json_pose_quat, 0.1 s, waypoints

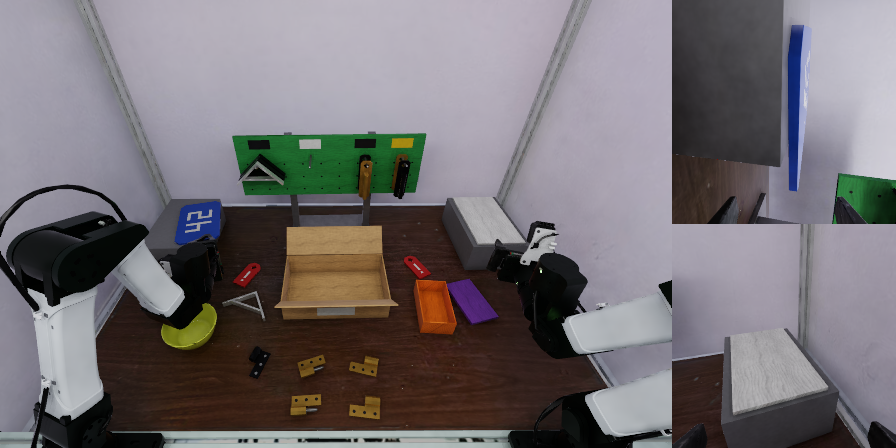R 354 -419 170, 96 -26 -8, -27 -96 -2, 94. L 443 333 94, 96 20 -17, 17 3 99, 57. Camera -162 2 664, 77 0 -63, 0 -100 0
{"right": {"position": [0.354, -0.419, 0.170], "rotation": [0.085, 0.727, -0.104, 0.673], "gripper": 0.094}, "left": {"position": [0.443, 0.333, 0.094], "rotation": [0.404, 0.486, 0.592, 0.501], "gripper": 0.057}}

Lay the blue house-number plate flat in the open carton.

{"left": {"position": [0.441, 0.337, 0.098], "rotation": [0.401, 0.480, 0.591, 0.510]}}
